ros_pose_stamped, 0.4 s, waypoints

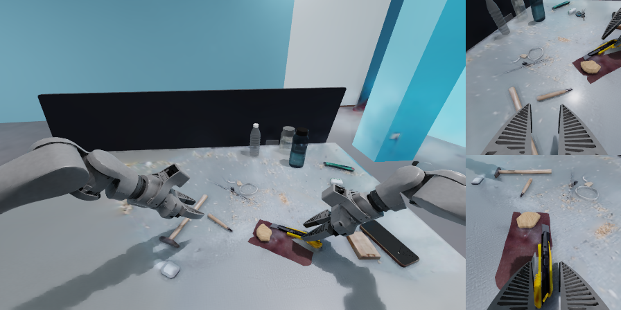R 306 -238 39, 26 52 -82, 90 -44 1, 49. L 339 146 127, 45 -43 -78, -81 -57 -16, 53. Base. Camera -119 25 607, 86 -1 -51, -2 -100 -1
right_pose: {position: {x: 0.3065, y: -0.2375, z: 0.0392}, orientation: {x: -0.808, y: -0.506, z: -0.258, w: 0.157}}
right_gripper: {position: 0.0494}
left_pose: {position: {x: 0.3387, y: 0.1459, z: 0.1274}, orientation: {x: 0.826, y: -0.456, z: 0.320, w: 0.082}}
left_gripper: {position: 0.0531}
base: {forward: 0.0000, left: 0.0000, turn_left: 0.000}

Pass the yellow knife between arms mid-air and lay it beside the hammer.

right_pose: {position: {x: 0.3078, y: -0.2309, z: 0.0299}, orientation: {x: -0.811, y: -0.502, z: -0.256, w: 0.159}}
right_gripper: {position: 0.0505}
left_pose: {position: {x: 0.3389, y: 0.1459, z: 0.1275}, orientation: {x: 0.826, y: -0.456, z: 0.320, w: 0.082}}
left_gripper: {position: 0.0544}
base: {forward: -0.0001, left: -0.0001, turn_left: -0.001}
